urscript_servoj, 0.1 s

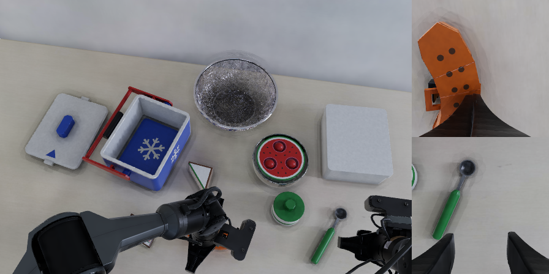R joints 9 67 -39 2 46 -2, 244 -295 147, 33 1 -94, 0 -100 -1, 46. L joints -48 109 -66 1 49 52, 219 33 49, 0 0 -100, -98 21 0, 0. Camera 8 -3 963, 45 7 -89, 16 -99 0
servoj([0.1543, 1.1641, -0.6820, 0.0338, 0.8009, -0.0296]) # right
rq_move(138) # right
servoj([-0.8397, 1.9092, -1.1461, 0.0117, 0.8545, 0.9139]) # left
rq_move(255) # left

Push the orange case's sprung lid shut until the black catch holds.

rq_move(139) # right
servoj([-0.8039, 1.9716, -1.2082, 0.0046, 0.8618, 0.9587]) # left
